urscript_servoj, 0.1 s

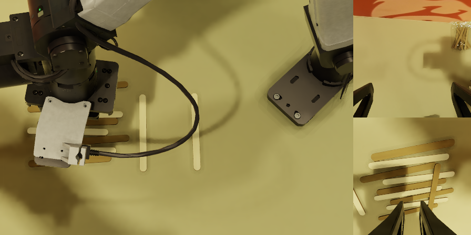R joints 59 106 73 -50 0 -73, 185 -1 53, 6 10 -99, 74 66 11, 21. L joints 13 77 98 -83 6 11, 275 355 309, 48 0 -88, 1 -100 1, 98. Camera -88 74 737, 24 -22 -94, -69 -72 0
servoj([1.0321, 1.8510, 1.2791, -0.8814, 0.0022, -1.2676]) # right
rq_move(201) # right
servoj([0.2229, 1.3384, 1.7019, -1.4488, 0.1036, 0.1834]) # left
rq_move(0) # left

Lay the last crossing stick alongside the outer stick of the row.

servoj([0.9936, 1.9417, 1.3991, -0.9249, 0.0042, -1.2797]) # right
